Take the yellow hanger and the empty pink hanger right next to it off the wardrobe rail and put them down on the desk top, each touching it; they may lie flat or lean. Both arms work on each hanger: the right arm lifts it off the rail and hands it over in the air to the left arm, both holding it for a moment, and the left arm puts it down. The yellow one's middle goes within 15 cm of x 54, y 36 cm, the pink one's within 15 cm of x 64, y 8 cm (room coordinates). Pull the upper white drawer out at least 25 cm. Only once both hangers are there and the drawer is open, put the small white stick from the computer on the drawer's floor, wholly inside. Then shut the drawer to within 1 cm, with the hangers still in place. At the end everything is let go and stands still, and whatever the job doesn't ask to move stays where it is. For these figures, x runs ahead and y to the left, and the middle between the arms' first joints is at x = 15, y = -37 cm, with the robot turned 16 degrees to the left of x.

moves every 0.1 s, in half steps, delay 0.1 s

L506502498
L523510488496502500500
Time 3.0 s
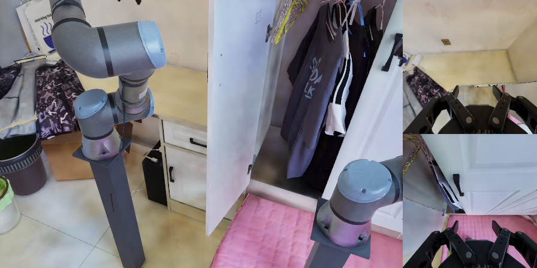C540 R645613451518587545592501461088 L428611573520587545591501458087

L547520472493506499500
L576532452487508499500
L603544430482512499500
L624556407477516501500
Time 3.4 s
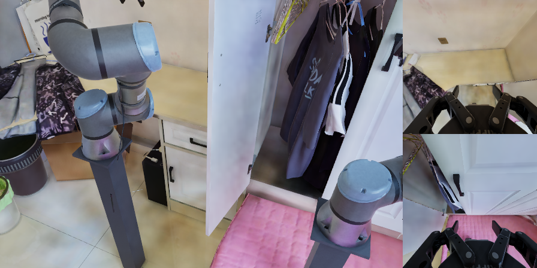C540 R645613451518587545592501461088 L433613571522588543590499456087

L638564382475518502500
L643572358472520505500
L641576337473520509500
L631578322473522513500
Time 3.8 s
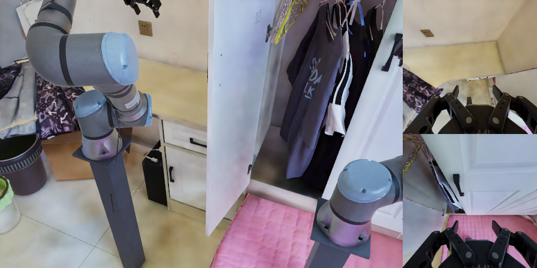C540 R645613451518587545592501461088 L451621555524592530586494450087

L616578313476522516500
L598574309480522519500
L577570313484520519500
L558564323487520520500
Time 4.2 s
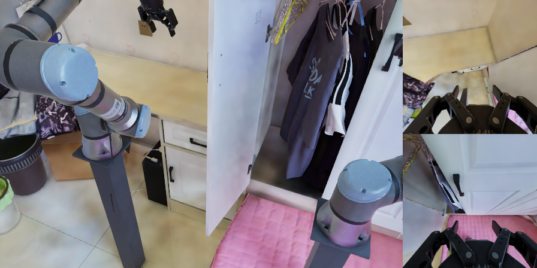C540 R645613451518587545592501461088 L465630533520596519582494442087

L540558339490518519500
L525548360494516517500
L514538386497514514500
L507528417499510509500
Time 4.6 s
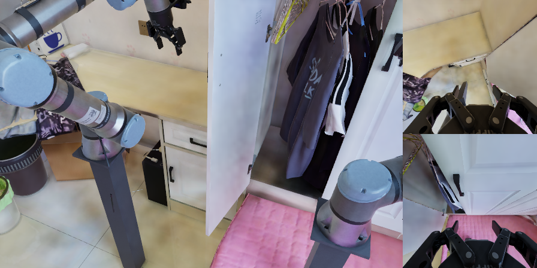C540 R645613451518587545592501461088 L470637516514598514578497437087

L502518447500506506500
L501510470
L500506485
L500502494
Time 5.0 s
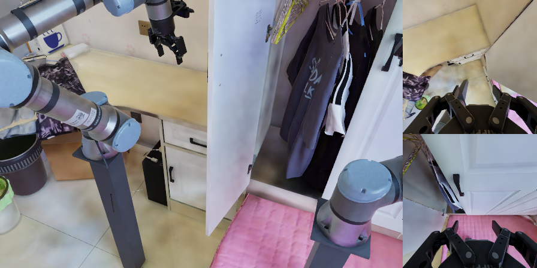C540 R645613451518587545592501461088 L470639508512598513576500435087

hold
hold
R495500504
R483500518503494503500
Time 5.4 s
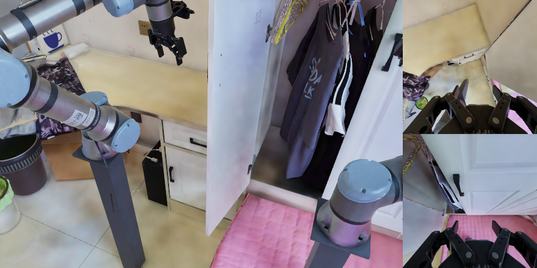C540 R645613451518587545592501460088 L470639508511598513576500435087

R463498537507486506500
R440496559511476511500
R413494583514466514500
R390490601519456516500
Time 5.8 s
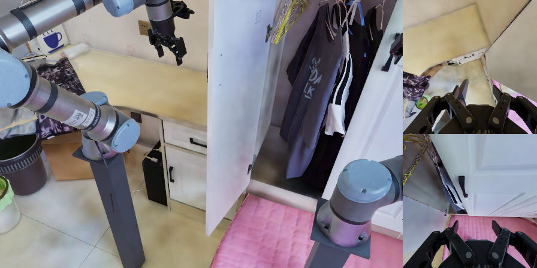C540 R641613455514586548594504465088 L470639508511598513576500435087

R370486615525448518500
R353480622529442518500
R341474623534436519500
R335468619540432518500
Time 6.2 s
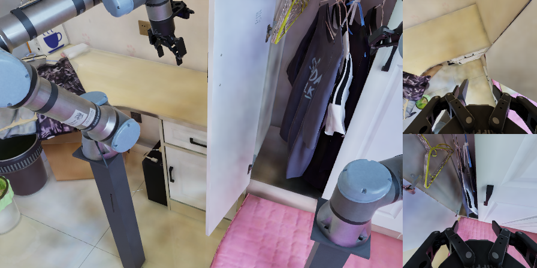C540 R627611468497582558598514485088 L470639508511598513576500435087

R331462610544428517500
R334458596547428515500
R338454581550430512500
R349454563551432509500
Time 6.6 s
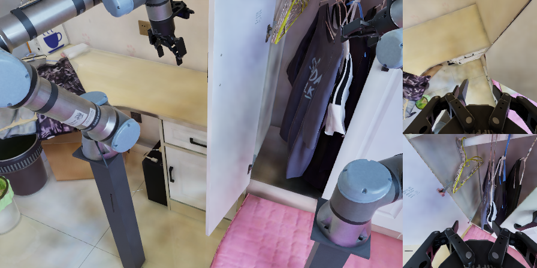C540 R607607482473570567596521517088 L470639508511598513576500435087

R362454547551438508500
R380458534547444505500
R399464522543452504500
R418470512536462503500
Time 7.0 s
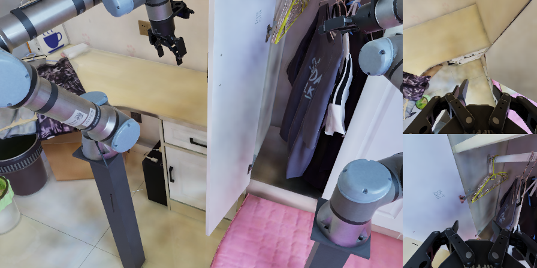C540 R588601489451552570586517548088 L470639508511598513576500435087

R442478506527472502500
R462486502518482501500
R478494500509488501500
R487498501504494500500
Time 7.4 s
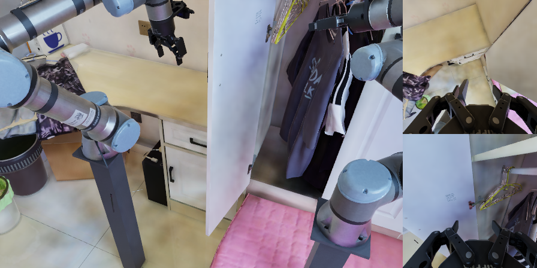C540 R582598489443544569580512559088 L470639508511598513576500435087

R494500500
hold
hold
hold
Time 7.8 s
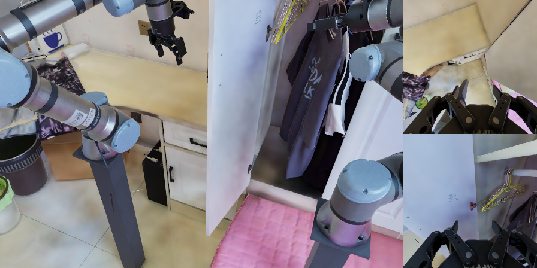C540 R581598489442544569579511560088 L470639508511598513576500435087

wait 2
R500500504502500499500
R498500516507498495500
R496500534515498490500
R495500556525496481500
R491502579534494473500
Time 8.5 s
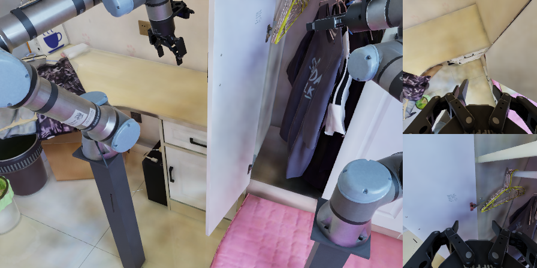C540 R581598492443543570579507561088 L470639508511598513576500435087

R489504600542492466500
R487508617550492458500
R487514633558492451500
R486520642564492444500
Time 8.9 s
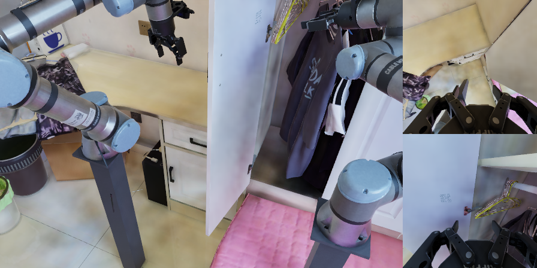C540 R579599504446538575576484563088 L470639508511598513576500435087

R488528647568494438500
R490536646570496433500
R493544643571498430500
R497552637569502427500
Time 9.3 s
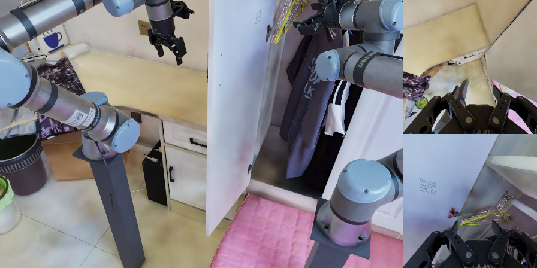C540 R578602520452530582567452556088 L470639508511598513576500435087

R502558627569504425500
R507566614566506424500
R510570599562510425500
R516574586559512427500
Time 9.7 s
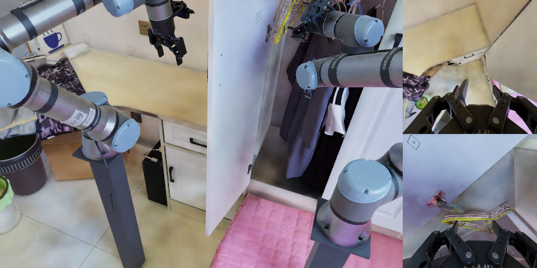C540 R578609537461517591545417534088 L470639508511598513576500435087

R520574572554514431500
R523572557549514435500
R524570544543514441500
R524564533537514448500
